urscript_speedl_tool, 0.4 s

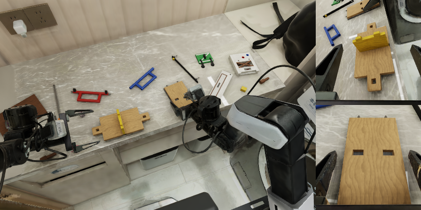R 97 653 421, -41 39 82, 90 0 45, 95. L -197 561 265, 89 25 37, 28 35 -90, 92. Camera 675, 0 85 52, 100 0 0

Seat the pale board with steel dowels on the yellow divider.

speedl(in_tool([-0.007, -0.002, 0.015, 0.00, 0.00, 0.00]), a=5) # right
rq_move(17) # right
speedl(in_tool([0.000, 0.000, 0.000, 0.00, 0.00, 0.00]), a=5) # left
rq_move(23) # left
